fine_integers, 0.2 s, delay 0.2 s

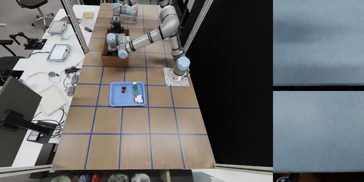R 654 -167 90, 0 33 -94, 100 1 0, 88. L 654 170 90, 1 -33 -95, -100 -1 -1, 88. Camera 468 1133 999, -4 -50 -86, -100 0 4
65421,-16709,9048,-20330,-20466,-3418,8760,65420,17048,8984,20495,-20396,3486,8760

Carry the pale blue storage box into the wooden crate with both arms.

65240,-18357,13504,-20277,-20471,-3423,8760,65204,18934,13338,20508,-20344,3430,8760
